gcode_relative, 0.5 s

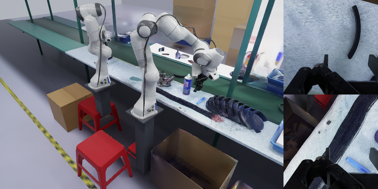R 229 -560 949, 4 38 -92, 80 55 25, 70. L 264 615 866, 3 -1 -100, -24 97 -2, 70. Camera -917 -1127 1675, 60 59 -54, 70 -71 0

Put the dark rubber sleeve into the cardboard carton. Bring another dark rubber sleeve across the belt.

T1 G91 G1 X83.5 Y107.3 Z46.3 A-1.3 B3.3 C15.0 S70.2
T2 G91 G1 X-0.2 Y-0.1 Z-0.7 A0.0 B-0.2 C-0.1 S69.7
